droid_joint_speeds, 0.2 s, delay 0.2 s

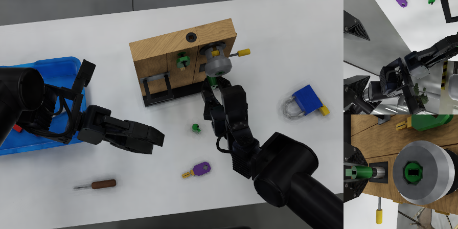R joints -15 -25 46 -89 -43 17 -33, 529 -100 148, 82 11 -57, 14 -99 0, 22. L joints -72 31 -99 -51 107 72 -51, 372 58 275, -34 -87 -35, 7 -39 92, 61. Camera 233 38 1178, 22 -2 -98, -11 -99 0

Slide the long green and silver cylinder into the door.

[-0.07, 0.05, 0.00, 0.09, 0.00, 0.01, 0.03, 1.00, 0.00, 0.00, 0.00, 0.00, 0.00, 0.00, 0.00, 0.40]
